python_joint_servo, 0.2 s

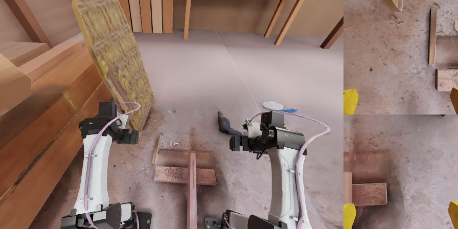R joints -14 78 97 -83 -6 -12, 277 -281 308, 44 0 -90, -1 -100 0, 94. L joints 13 79 97 -84 5 9, 278 278 306, 42 1 -91, 4 -100 0, 93. Camera -59 37 842, 69 4 -72, 7 -100 1
right.servo_j([-0.240, 1.361, 1.690, -1.452, -0.100, -0.206])
right.gripper.move(0.094)
left.servo_j([0.219, 1.374, 1.699, -1.465, 0.080, 0.160])
left.gripper.move(0.093)

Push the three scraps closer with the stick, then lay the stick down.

left.servo_j([0.225, 1.354, 1.712, -1.458, 0.098, 0.181])
left.gripper.move(0.094)
